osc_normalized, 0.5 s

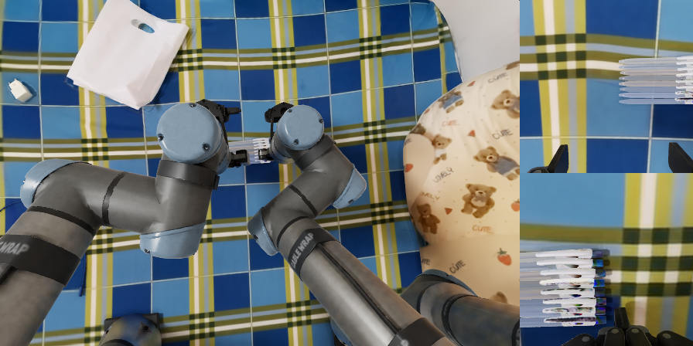R 468 -130 23, 0 -1 -100, 0 -100 1, 0. L 443 36 126, 0 0 -100, 1 -100 0, 87. Camera 355 -28 734, 10 -6 -99, -9 -100 5

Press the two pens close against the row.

[-0.106, -0.588, 0.531, 0.008, 0.002, 0.000, 0.08, -0.002, -0.001, -0.001, 0.000, 0.000, 0.000, -0.99]
